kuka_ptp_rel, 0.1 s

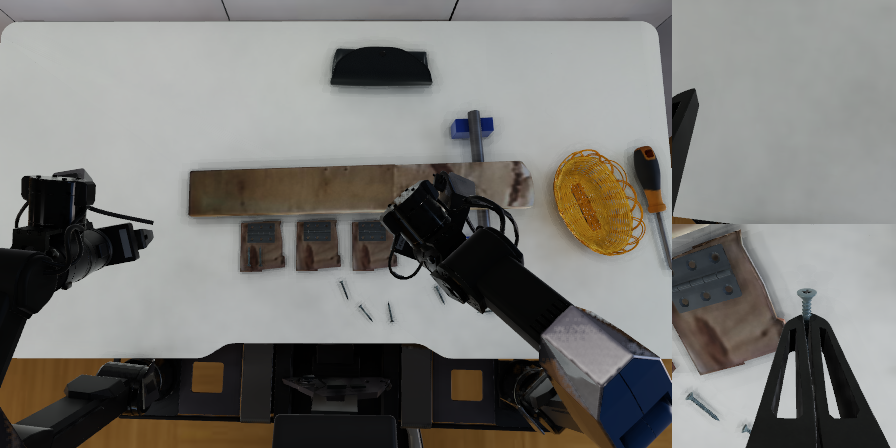R joints 43 104 -73 46 -5 61, 240 -124 77, 25 7 -97, -29 -95 -14, 4. L joints -5 84 -66 57 5 -16, 221 328 121, 25 5 -97, 21 -98 0, 94. Camera 151 2 840, 14 1 -99, 3 -100 0

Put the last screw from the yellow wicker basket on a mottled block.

R: PTP_REL {A1 1.81, A2 1.51, A3 -1.86, A4 0.11, A5 0.19, A6 0.05}
R: GRIP(0.0)
L: GRIP(94.7)
